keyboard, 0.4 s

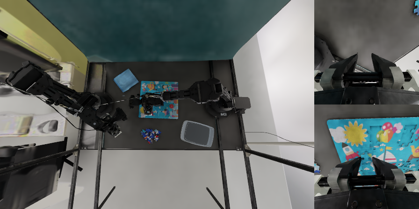R -69 768 141, 3 100 -1, 3 0 100, 26. L -298 723 0, -1 100 0, 62 0 -78, 35. Camera 807, -2 98 20, 100 2 0

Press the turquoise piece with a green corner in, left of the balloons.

R> a10 f8 w10 x7 L> x1
